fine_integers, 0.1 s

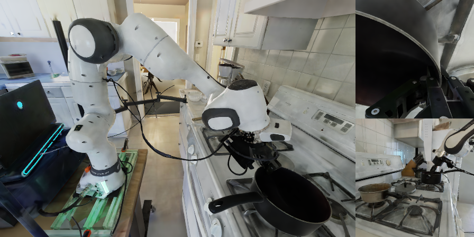R 653 -148 92, 46 -5 -89, -15 98 -13, 5. Camera 322 -503 496, 2 88 -48, 100 -2 1
65344,-14750,9203,-2387,26586,-1245,541

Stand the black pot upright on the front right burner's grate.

65206,-14285,8766,-2166,26486,-1158,2
